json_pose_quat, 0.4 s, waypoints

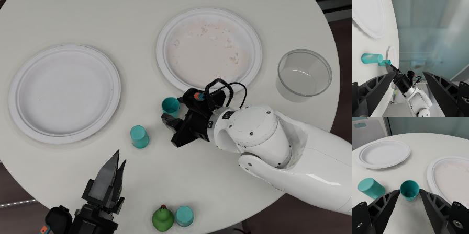R 458 -69 49, 65 38 -66, 51 -86 0, 38. L 343 64 165, 78 -62 0, 1 0 100, 60. Camera 168 20 750, 35 -12 -93, -31 -95 0
{"right": {"position": [0.458, -0.069, 0.049], "rotation": [0.108, -0.879, -0.239, -0.398], "gripper": 0.038}, "left": {"position": [0.343, 0.064, 0.165], "rotation": [0.636, 0.637, 0.310, 0.306], "gripper": 0.060}}

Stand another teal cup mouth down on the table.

{"right": {"position": [0.457, -0.068, 0.071], "rotation": [0.140, -0.879, -0.196, -0.411], "gripper": 0.000}}
